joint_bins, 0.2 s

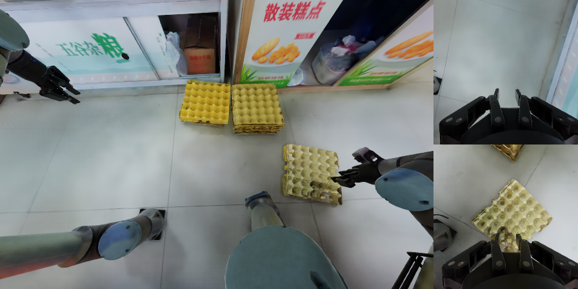R joints 25 -105 121 -106 -91 82, 274 -579 204, 0 0 -100, 56 -83 0, 43. L joints 104 -77 72 -85 -91 85, 539 569 352, 0 -1 -100, 95 33 0, 44. Camera 206 -63 759, 33 4 -94, 5 -100 -2

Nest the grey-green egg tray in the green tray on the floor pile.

128 129 128 128 128 128 127 128 128 128 128 128 128 126
